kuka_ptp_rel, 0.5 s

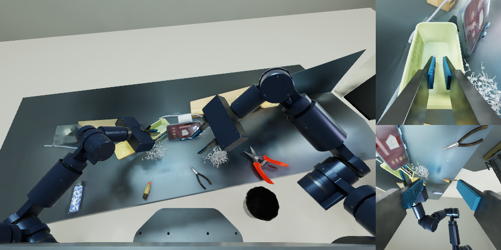R joints 144 -98 45 72 68 -91 -51, 437 -35 164, -21 61 -76, -94 -33 -1, 57. L joints -94 -91 127 -98 -11 59 13, 560 143 27, 45 -53 -71, -76 -65 0, 13. Torso joints 555. Base. Head 0 57. Camera 157 -1 720, 54 0 -84, 0 -100 0

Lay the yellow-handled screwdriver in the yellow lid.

R: GRIP(56.4)
L: PTP_REL {A1 -4.79, A2 1.00, A3 2.56, A4 -12.54, A5 0.52, A6 21.83, A7 -7.58}
L: GRIP(14.5)
SET_base({forward 0.0, left 0.0, turn_left 0.06})
